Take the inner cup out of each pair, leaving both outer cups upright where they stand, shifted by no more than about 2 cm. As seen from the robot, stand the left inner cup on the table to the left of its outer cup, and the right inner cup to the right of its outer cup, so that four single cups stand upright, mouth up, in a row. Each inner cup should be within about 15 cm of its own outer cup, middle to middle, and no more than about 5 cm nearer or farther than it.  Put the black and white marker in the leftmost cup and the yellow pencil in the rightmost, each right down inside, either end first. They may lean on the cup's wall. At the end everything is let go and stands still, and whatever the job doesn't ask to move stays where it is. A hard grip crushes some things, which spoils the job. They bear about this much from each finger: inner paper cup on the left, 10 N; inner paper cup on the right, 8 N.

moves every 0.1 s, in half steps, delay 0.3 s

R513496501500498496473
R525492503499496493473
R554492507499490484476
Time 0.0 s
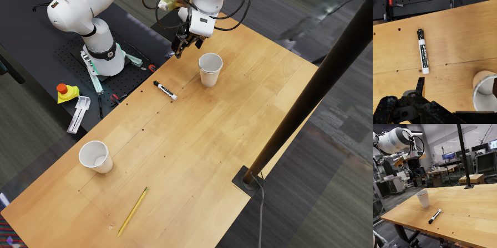C564 R501680406474596503575518563083e415581453

R580494512500486476485
R575494514501486478495
R575514514504484477500
R571528513504484477500
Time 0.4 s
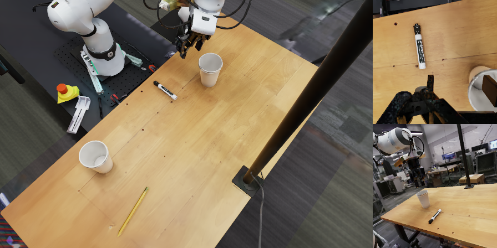C564 R505680406478598501575516565059e415581453

R565538512504486477500
R546536510503488484500
R531536510503490488500
R520534509502492490500
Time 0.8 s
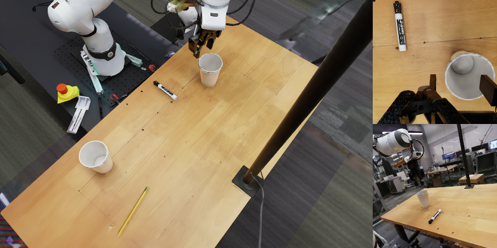C564 R516681407490599499571508570057e416581452

R514532508502494490500
R511528509504496491500
R509524509503496493500
R507522508503496493500
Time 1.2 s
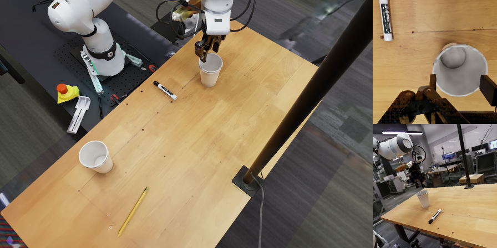C564 R521687408496600499569504573057e418581450

R507516508502496495500
R505516509502496496500
R503518508
R503516508
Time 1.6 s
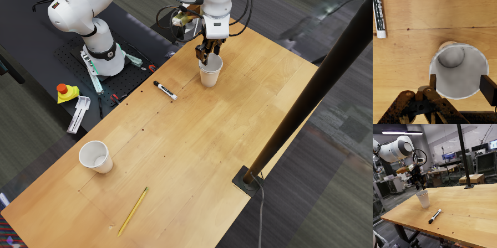C564 R522690408498600499568502573057e419581450

R501512507
R502506505
R502504505
R502502505
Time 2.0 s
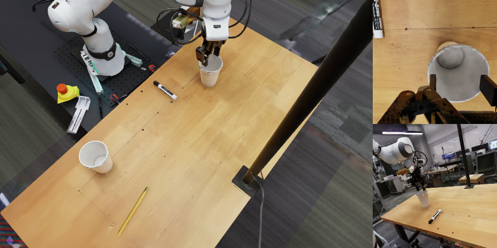C564 R522693408499600499567502574057e420581449

R502502505
R500502504
R500502504
hold
hold
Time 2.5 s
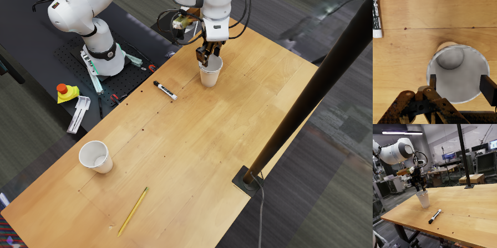C564 R523693408499600499567501574057e420581449

hold
hold
R501500498
R503502499
